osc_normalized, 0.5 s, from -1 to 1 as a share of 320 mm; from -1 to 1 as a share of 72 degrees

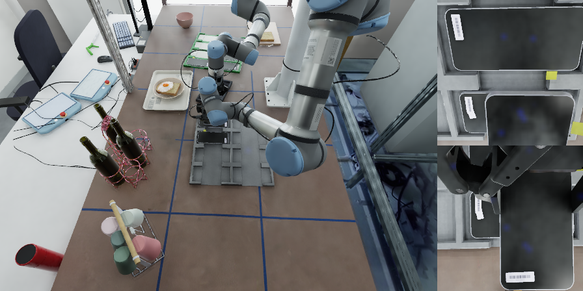R 422 174 102, 0 0 -100, 100 -1 0, 12. L 443 279 88, 0 -36 -93, 100 -2 0, 76. Camera 369 1127 995, 3 -58 -82, -100 -4 -1

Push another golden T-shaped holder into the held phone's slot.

[0.000, 0.002, 0.000, 0.000, 0.000, 0.000, -0.17, 0.000, 0.000, 0.000, 0.000, 0.000, 0.000, 0.18]
